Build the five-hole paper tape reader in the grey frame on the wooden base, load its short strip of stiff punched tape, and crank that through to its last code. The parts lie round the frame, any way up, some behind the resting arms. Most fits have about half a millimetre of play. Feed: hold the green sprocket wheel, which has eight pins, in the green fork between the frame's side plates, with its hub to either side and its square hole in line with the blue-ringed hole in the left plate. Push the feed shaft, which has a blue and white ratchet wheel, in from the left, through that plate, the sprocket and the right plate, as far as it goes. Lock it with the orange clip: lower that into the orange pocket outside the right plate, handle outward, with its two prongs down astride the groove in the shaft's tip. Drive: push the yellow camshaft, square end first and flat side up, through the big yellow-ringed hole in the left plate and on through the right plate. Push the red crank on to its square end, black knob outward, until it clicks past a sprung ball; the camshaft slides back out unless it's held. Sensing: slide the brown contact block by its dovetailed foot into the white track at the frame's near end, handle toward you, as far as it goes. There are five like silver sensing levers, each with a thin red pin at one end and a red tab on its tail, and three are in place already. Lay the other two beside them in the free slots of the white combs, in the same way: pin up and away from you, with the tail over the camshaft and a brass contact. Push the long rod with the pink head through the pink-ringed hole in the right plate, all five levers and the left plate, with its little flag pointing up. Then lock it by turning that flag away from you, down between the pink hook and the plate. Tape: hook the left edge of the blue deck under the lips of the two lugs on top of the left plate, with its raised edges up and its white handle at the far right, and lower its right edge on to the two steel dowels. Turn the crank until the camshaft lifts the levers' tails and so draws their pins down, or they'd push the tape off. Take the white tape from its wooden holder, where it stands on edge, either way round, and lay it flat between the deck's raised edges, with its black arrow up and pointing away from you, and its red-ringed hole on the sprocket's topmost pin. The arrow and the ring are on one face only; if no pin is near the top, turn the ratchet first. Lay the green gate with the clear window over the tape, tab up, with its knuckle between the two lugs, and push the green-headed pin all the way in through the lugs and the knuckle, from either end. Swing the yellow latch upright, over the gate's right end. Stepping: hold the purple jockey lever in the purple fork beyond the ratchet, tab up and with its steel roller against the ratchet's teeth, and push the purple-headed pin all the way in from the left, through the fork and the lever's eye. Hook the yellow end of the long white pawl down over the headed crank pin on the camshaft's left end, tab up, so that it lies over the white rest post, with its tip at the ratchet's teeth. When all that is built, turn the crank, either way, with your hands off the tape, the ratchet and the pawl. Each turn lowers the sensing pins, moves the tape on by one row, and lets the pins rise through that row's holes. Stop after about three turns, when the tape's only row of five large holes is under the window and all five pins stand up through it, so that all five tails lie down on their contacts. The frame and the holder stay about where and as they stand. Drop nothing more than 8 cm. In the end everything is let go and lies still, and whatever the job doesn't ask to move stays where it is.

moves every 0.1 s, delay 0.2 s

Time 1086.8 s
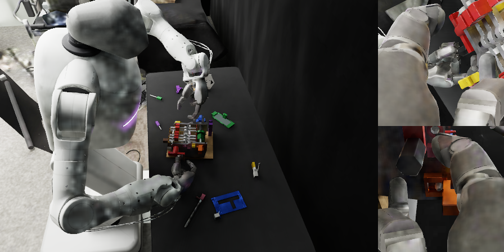C546 R495744433487517598430429504038e418688347 L496715479437572473577555467047e453643558

R500501503
R500501504
R500501504
R500501503
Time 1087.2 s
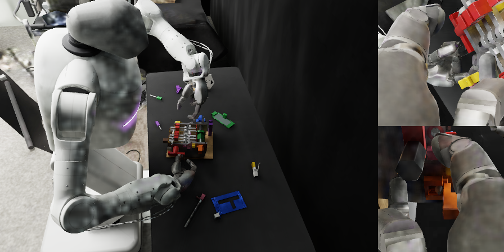C546 R495744434487517598430429504038e418689348 L496715479437572473577555467047e453643558

R500501503
hold
hold
R500500500499500499461
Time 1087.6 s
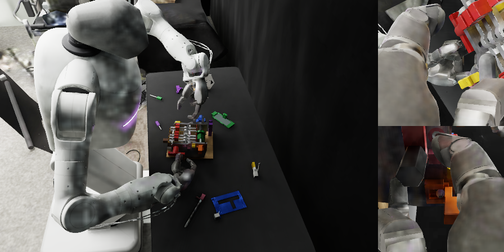C546 R495744435487517598430429503038e419690348 L496715479437572473577555467047e453643558

R500500500499500499461
R500500500500500500488
R500501500500500500488
R500500500500500500488
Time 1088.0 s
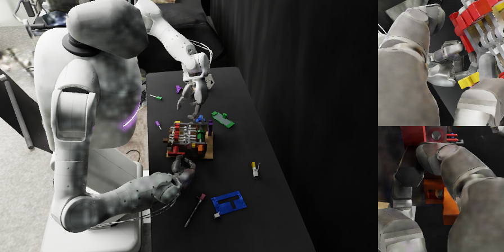C546 R496744435488518598429429504014e418690348 L496715479437572473577555467047e453643558

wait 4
R499495500
R498489500
R495489500
R493490500
R492491500
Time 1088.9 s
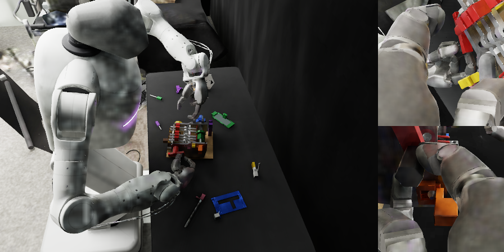C546 R495740435488518598429430504014e418688347 L496715479437572473577555467047e453643558

R490492500
R490495500
R492498500
R493499500
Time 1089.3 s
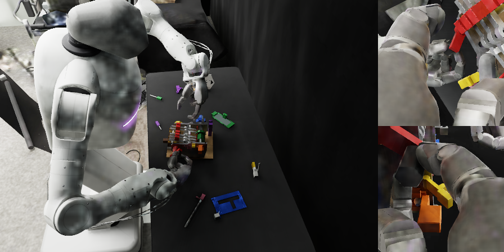C546 R492737436488518598429430504014e416685344 L496715479437572473577555467047e453643558

R494499501
R494500501
R494501500
R494501500
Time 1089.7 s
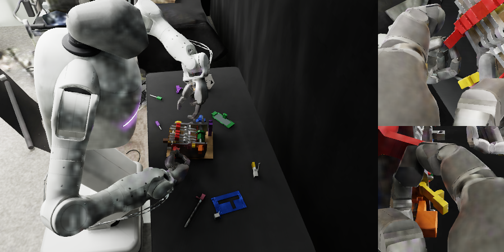C546 R489736436488518598429430504014e415684343 L496715479437572473577555467047e453643558

R494501500
R495502500
R495502500
R496502500
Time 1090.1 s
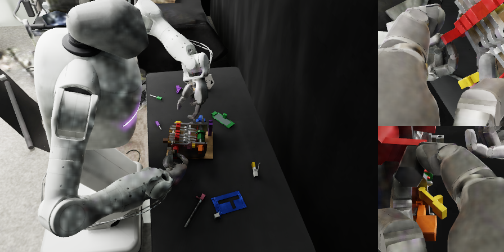C546 R487736436488517598429430504014e414683342 L496715479437572473577555467047e453643558

R496502500
R496502500
R495503500
R495503500
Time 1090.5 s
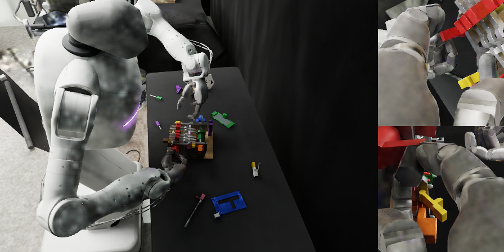C546 R486736436488517598429430504014e414682342 L496715479437572473577555467047e453643558

R495503500
R496503500
R496504500
R496503500
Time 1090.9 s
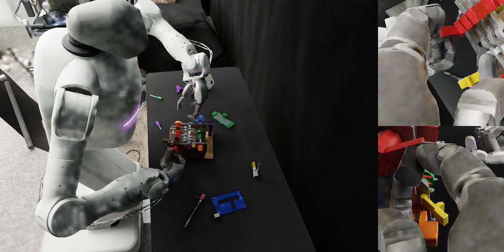C546 R484736436488517598429430504014e413682342 L496715479437572473577555467047e453643558

R498503500
R499502500
R499502500
R499502500
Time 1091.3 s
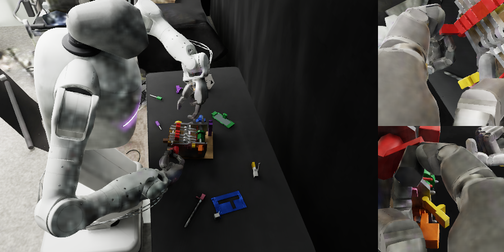C546 R484737436488517598429430504014e413682342 L496715479437572473577555467047e453643558

R499502500
R499502500
R499502500
R499502500
R499502500499500501522
R499502500499500501522
R499502499500500500516
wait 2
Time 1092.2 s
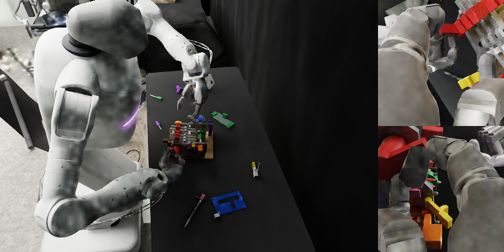C546 R483737436488518598429429504031e413682342 L496715479437572473577555467047e453643558

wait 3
R500500499
R500500495
R500500492
R500500492
R500499493
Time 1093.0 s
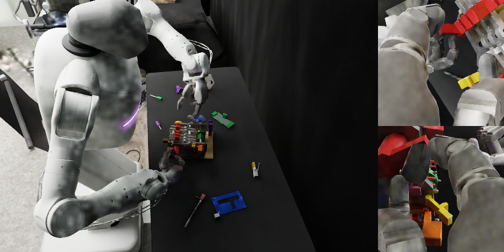C546 R483737434488518598429429504032e413681341 L496715479437572473577555467047e453643558

R500500495
R500500496
R500499495
R500500495
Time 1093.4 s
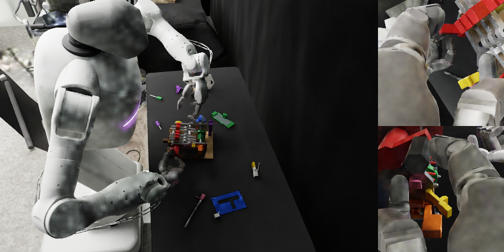C546 R483737432488518598429429504032e413679340 L496715479437572473577555467047e453643558

R500500496
R500500496
R500500496
R500499496
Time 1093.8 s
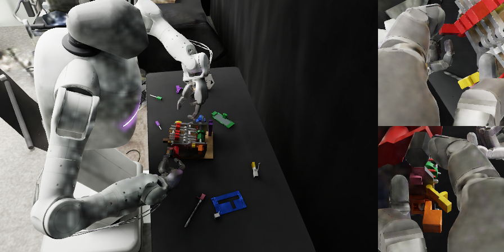C546 R483737430488518598429429504032e413678339 L496715479437572473577555467047e453643558

R500499497
R500500497
R500500496
R500500496
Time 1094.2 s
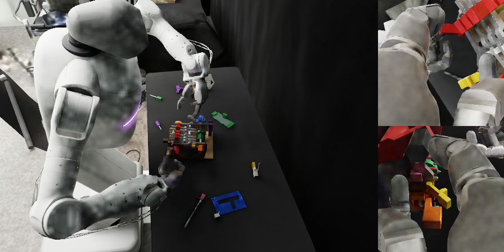C546 R483737428488518598429429504032e413677338 L496715479437572473577555467048e453643558

R500500497
R501500497
R501499496
R500499497
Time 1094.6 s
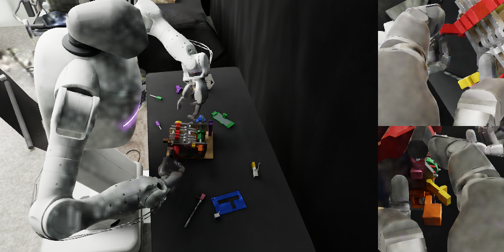C546 R483737427488518598429429504032e413676337 L496715479437572473577555467048e453643558

hold
hold
hold
hold
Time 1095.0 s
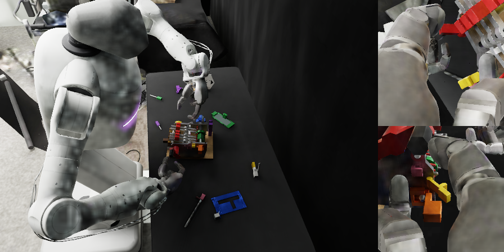C546 R483737426488518598429429504032e414675337 L496715479437572473577555467048e453643558

R503503495495499499505
R505506491490498497505
R507506489490498497500
R504503493494499498500
R504503493494500498500
R505506490492500497500
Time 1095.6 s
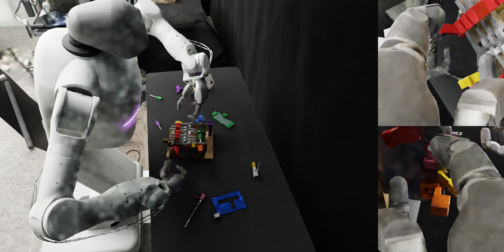C546 R485739422486530594426433511036e416672335 L496715479437572473577555467048e453643558

R505506489491500497500
R504505490492500498500
R505505490492499497500
R506506489491499496500
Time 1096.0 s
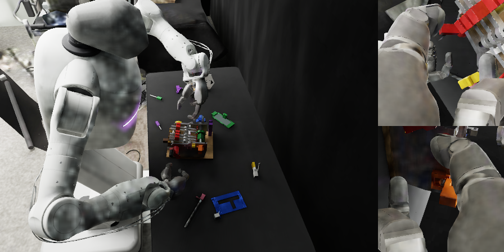C546 R487741418488542590424438518036e417670334 L496715479437572473577555467048e453643558

R506506489491500495500
R504504492493500497500
R504505492493500497500
R506506489491501495500
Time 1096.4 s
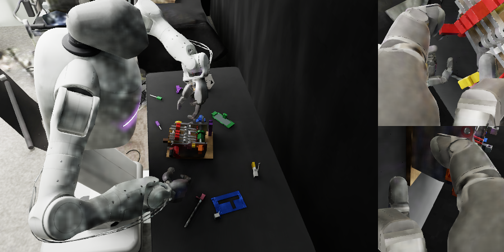C546 R489743414489552585421444525036e418668333 L496715479437572473577555467048e453643558

R506506489491501495500
R504505491493500497500
R505504491494501497500
R506505490493501495500
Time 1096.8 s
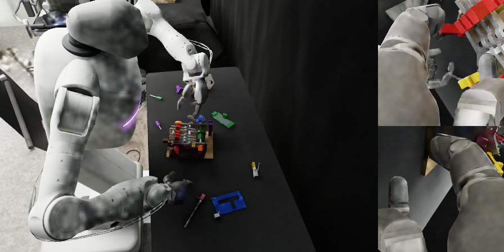C546 R491746410494563578418453531036e419666332 L496715479437572473577555467048e453643558

R505506489492501495500
R505505490493501496500e505496498
R505505491493501495500
R506505489493501494500
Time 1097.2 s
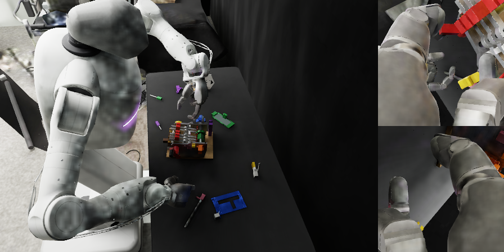C546 R494748406499572570415463538036e420666332 L496715479437572473577555467048e453643558

R505505489493502495500
R505505490493502495500
R505505491495501495500
R504505492495501496500
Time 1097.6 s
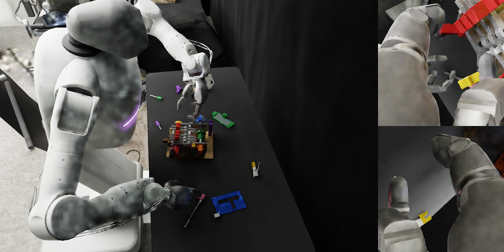C546 R496750401507579561413475543036e421665332 L496715479437572473577555467048e453643558

R504504493496501496500
R504503493497502496500
R503503494496501497500
R502503495496501498500
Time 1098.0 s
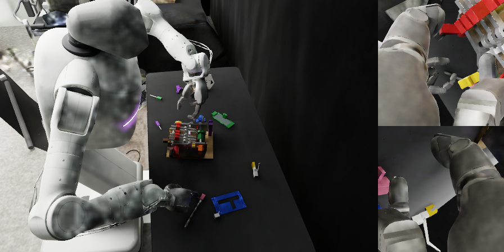C546 R498752398514582556413483546036e420666332 L496715479437572473577555467048e453643558

R503502496498501498500
R502502496498501498500
R502502496498501497500
R502502496498501498500
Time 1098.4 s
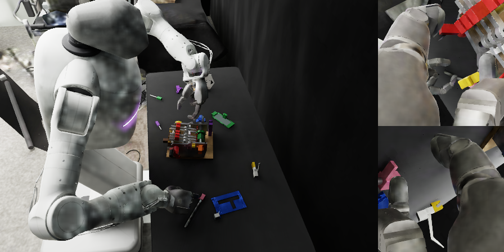C546 R499753396517584552413488547036e420667332 L496715479437572473577555467048e453643558

R502502497498500498500
R502502497
R502501497499501498500
R502501497
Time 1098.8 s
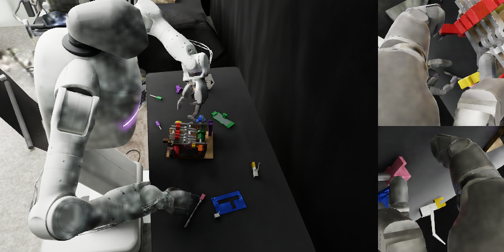C546 R500754394520584550413492548036e419668333 L496715479437572473577555467048e453643558

R501502497498501499500
R501501498498501498500
R502501497
R502502497499500498500
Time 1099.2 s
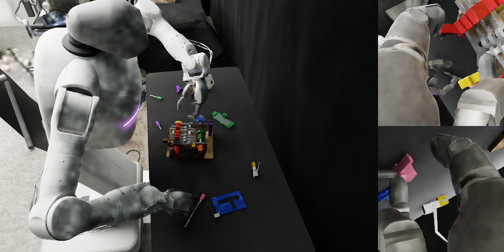C546 R501754393523585548413496549036e419668333 L496715479437572473577555467048e453643558

R502502498498500498500
R502501497498501498500
R502501497
R500501498
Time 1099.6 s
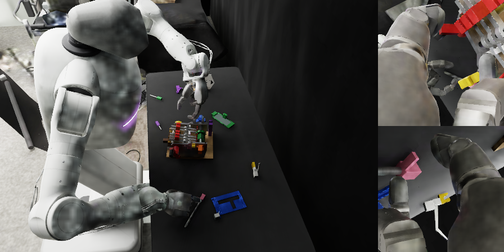C546 R501755392525585546413499550036e419669333 L496715479437572473577555467048e453643558

hold
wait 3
R506500502
R512500504
R513500505
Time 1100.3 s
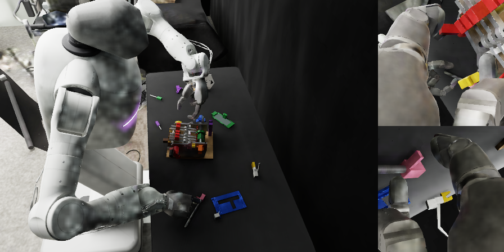C546 R502755391526585545414499550036e419670334 L496715479437572473577555467048e453643558

R513500505
R513500505500501499500
R512500504
R510500504
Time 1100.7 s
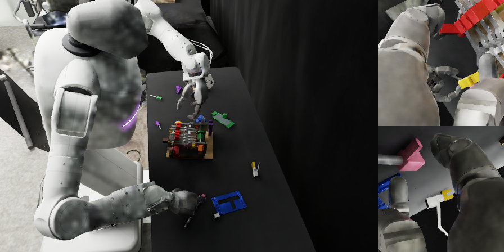C546 R507755393526585545414500550036e419674336 L496715479437572473577555467048e453643558

R509499504
R508501503
R507503503
R507502503
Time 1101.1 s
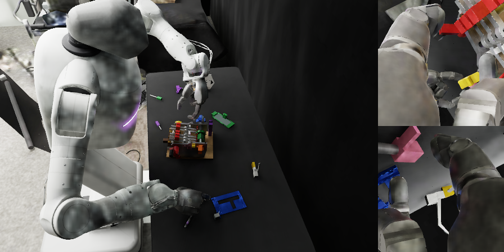C546 R512755395527585545414500551036e420677338 L496715479437572473577555467048e453643558

R506501503
R505502503
R505502503499501500500
R504501503e497508506
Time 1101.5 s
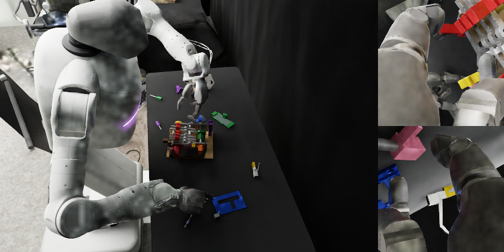C546 R514756396527585545414500551036e421680340 L496715479437572473577555467048e453643558

R504501502e497508506
R503502502
R502501501
R501501501
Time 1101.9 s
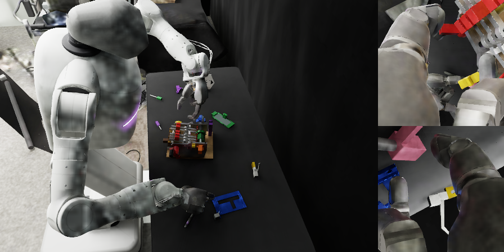C546 R516757397527585544414500552036e420683342 L496715479437572473577555467048e453643558

R501502502
R501503502
R501503502
R501503502
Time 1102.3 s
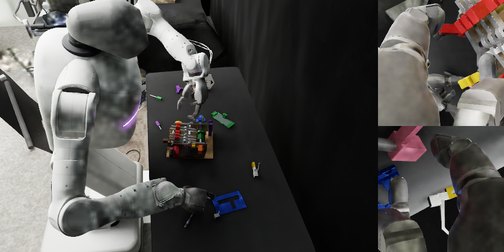C546 R517757397527585544414501552036e420684343 L496715479437572473577555467048e453643558

R502503502e496507507
R502503502e495508507
R500503502
R501503502
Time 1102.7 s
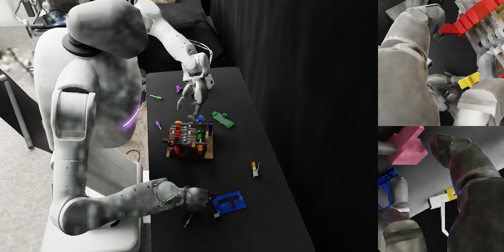C546 R517759398527585544414501552036e420686345 L496715479437572473577555467048e453643558

R501502502
hold
hold
hold
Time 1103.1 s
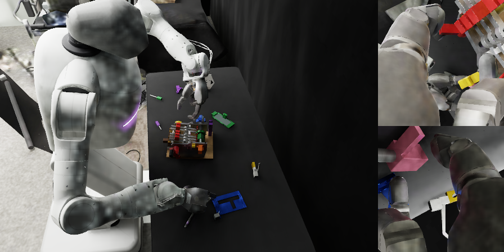C546 R518759399527585544414501552036e420687346 L496715479437572473577555467048e453643558

hold
R500500500499500500485
R500500500499500500485
R500500500500500500494
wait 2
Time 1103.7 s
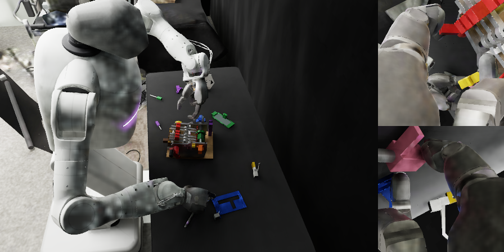C546 R518759399527586544414501552023e420687346 L496715479437572473577555467048e453643558

hold
R500501500
hold
R500501500
R500501500
R500501500
R500501500
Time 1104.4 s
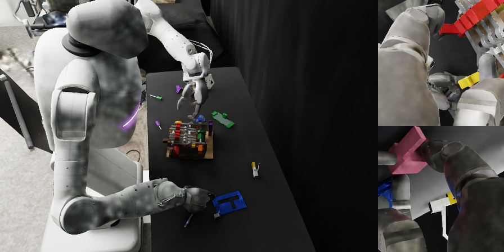C546 R517760399527586544414501552023e420687346 L496715479437572473577555467048e453643558

R500501500
R500501500e495505505
R500501500e495505505
R499502500
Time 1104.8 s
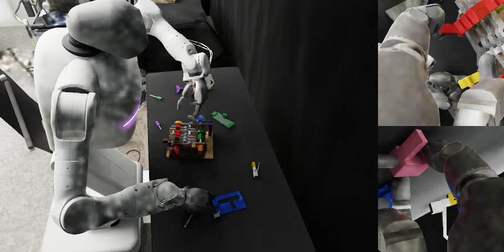C546 R518760399527586544414501552023e419688347 L496715479437572473577555467048e453643558

R500502500
hold
R500500500
hold
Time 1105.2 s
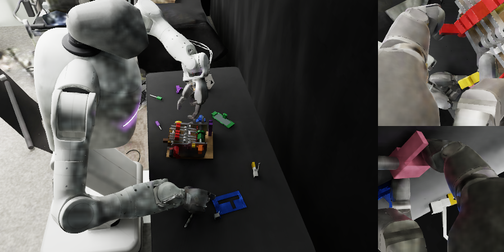C546 R518761399528586544414501552023e419689348 L496715479437572473577555467048e453643558

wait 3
R500499500
R500499500500500500479
R500500500500500500479
R500500500500500500490
R501500500500500500490
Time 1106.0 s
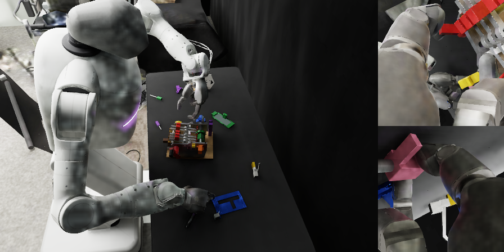C546 R518761399527586544414501551013e419689347 L496715479437572473577555467048e453643558

R500500499500500500490
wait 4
R500497500
R500494500
R500492500500498500490
R499492501500496500490
